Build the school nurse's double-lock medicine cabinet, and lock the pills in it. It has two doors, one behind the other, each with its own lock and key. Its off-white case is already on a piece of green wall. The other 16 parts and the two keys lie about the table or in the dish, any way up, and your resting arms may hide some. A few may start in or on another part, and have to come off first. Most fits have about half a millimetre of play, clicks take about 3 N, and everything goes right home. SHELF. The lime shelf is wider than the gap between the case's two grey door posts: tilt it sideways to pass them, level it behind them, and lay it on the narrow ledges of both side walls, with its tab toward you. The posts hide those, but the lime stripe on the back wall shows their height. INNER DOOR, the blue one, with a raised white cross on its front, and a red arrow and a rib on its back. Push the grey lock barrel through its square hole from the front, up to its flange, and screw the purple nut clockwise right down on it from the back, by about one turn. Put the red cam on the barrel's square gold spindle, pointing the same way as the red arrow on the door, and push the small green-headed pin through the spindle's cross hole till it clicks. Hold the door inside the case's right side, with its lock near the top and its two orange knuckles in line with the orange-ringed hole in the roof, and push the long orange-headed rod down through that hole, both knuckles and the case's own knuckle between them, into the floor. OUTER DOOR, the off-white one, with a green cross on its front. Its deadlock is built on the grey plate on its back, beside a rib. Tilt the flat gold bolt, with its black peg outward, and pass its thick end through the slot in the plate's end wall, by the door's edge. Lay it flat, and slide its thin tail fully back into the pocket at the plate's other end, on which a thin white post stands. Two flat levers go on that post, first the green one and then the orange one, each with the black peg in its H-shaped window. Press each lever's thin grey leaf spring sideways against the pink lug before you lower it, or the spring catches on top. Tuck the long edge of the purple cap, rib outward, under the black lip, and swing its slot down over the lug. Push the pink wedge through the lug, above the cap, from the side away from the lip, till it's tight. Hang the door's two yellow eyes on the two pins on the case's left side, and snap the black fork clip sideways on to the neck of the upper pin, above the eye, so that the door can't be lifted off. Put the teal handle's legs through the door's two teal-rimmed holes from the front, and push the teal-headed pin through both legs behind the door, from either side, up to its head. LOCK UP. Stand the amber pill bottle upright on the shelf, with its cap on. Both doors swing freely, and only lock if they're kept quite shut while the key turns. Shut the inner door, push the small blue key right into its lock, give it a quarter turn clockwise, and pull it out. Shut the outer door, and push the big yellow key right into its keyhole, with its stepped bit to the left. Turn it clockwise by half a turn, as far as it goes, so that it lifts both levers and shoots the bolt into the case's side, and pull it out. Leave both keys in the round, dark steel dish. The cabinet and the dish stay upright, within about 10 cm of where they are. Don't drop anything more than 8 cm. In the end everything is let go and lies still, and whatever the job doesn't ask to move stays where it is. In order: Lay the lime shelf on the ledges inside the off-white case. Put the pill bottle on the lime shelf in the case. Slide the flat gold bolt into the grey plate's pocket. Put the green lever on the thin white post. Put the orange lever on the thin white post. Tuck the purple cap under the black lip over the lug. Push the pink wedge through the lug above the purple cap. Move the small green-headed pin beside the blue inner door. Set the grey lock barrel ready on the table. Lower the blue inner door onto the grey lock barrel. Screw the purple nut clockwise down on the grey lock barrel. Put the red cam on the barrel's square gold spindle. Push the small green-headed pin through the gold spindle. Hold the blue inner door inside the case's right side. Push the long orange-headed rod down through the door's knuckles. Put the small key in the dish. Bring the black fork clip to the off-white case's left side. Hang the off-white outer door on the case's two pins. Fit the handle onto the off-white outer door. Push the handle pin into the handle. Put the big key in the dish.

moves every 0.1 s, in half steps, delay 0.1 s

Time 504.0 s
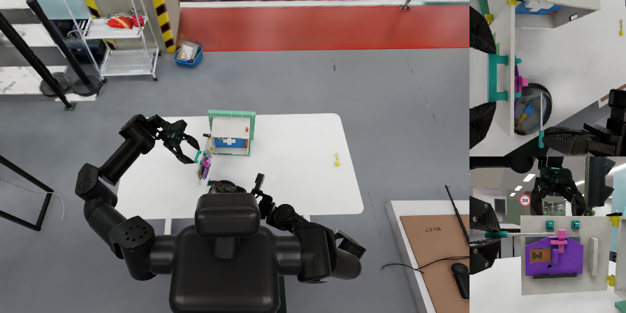C560 R469771371412512546512599498008e592749287 L457771401562576481475496403063e386712333

R467494497499502510493
R473496498501502508493
R480498501
R484496500501502504493
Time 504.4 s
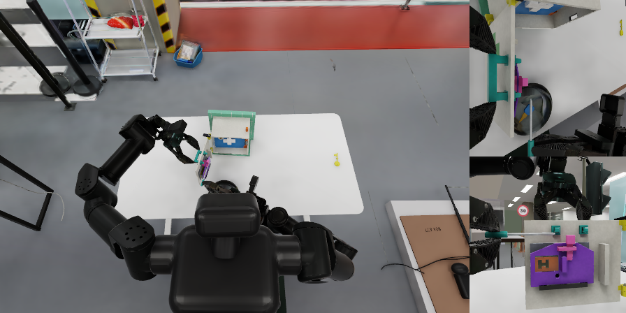C560 R463769370412506548506600498008e587752286 L457771401562576481475496403063e386712333

R486498502501502504493
R486500502501502504493
R488498502501502504493
R488498502501500504493
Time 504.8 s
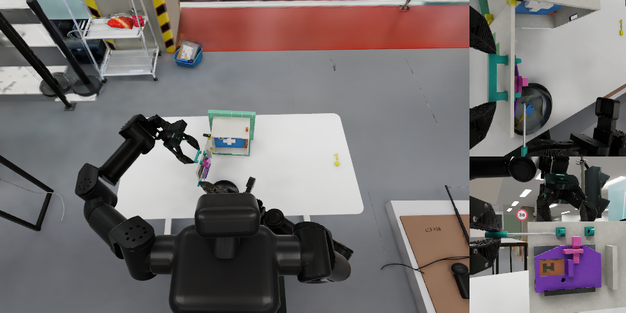C560 R460769369413503549503600499008e584754286 L457771401562576481475496403063e386712333

R492498503
R499498504
hold
hold
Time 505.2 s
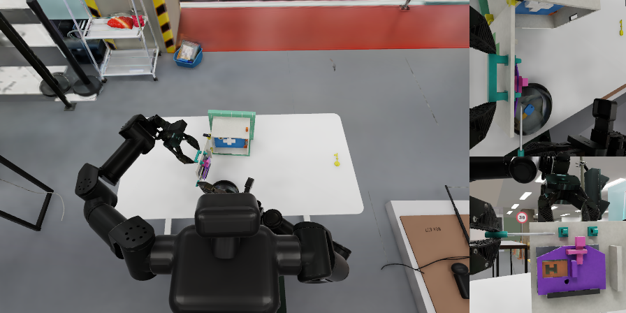C560 R458769369413502548501600499008e582755285 L457771401562576481475496403063e386712333

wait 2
R499498506501512494493
R495500509500522488493
R490492499499522490493
R492492499499522490493
R492494501499524490493
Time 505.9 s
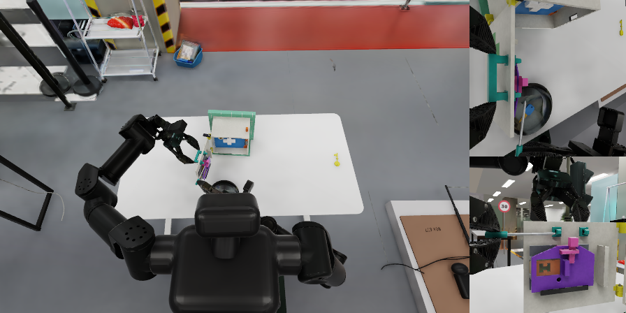C560 R458769371421509561510599498008e578756280 L457771401562576481475496403063e386712333

R490494501499524490493
R492494499499514494493
R495494497
hold
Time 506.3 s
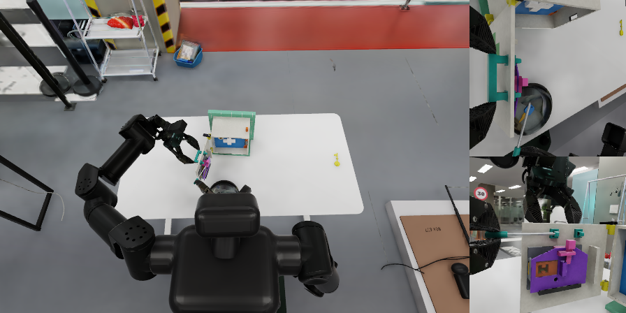C560 R457768371430514570516599496008e571759274 L457771401562576481475496403063e386712333

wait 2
R503498508500506498493
R504498516499514494493
R502498512501510506493
R499500506503502520493
